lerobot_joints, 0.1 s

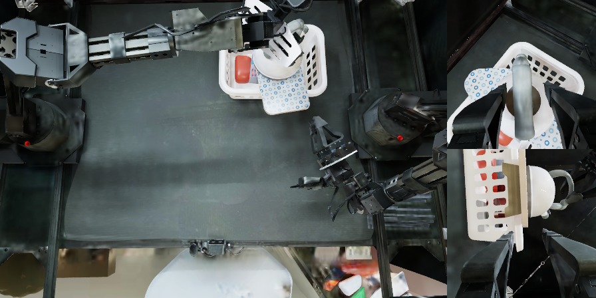R joints 60 22 52 121 -98 -102, -21 -244 121, 88 48 -1, 1 0 100, 31. L joints 7 33 -35 30 52 -41, 153 -166 230, 46 -59 -66, -80 -61 -2, 45. Camera -225 -19 806, 20 0 -98, -1 -100 0
{"right_j1.pos": 59.8, "right_j2.pos": 22.5, "right_j3.pos": 52.0, "right_j4.pos": 120.9, "right_j5.pos": -97.8, "right_j6.pos": -102.2, "right_grip.pos": 50, "left_j1.pos": 6.6, "left_j2.pos": 33.5, "left_j3.pos": -35.2, "left_j4.pos": 30.1, "left_j5.pos": 52.2, "left_j6.pos": -41.4, "left_grip.pos": 71}

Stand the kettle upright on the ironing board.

{"right_j1.pos": 59.8, "right_j2.pos": 22.5, "right_j3.pos": 52.0, "right_j4.pos": 120.9, "right_j5.pos": -97.8, "right_j6.pos": -102.2, "right_grip.pos": 51, "left_j1.pos": 6.7, "left_j2.pos": 32.9, "left_j3.pos": -34.8, "left_j4.pos": 30.1, "left_j5.pos": 51.7, "left_j6.pos": -41.3, "left_grip.pos": 71}
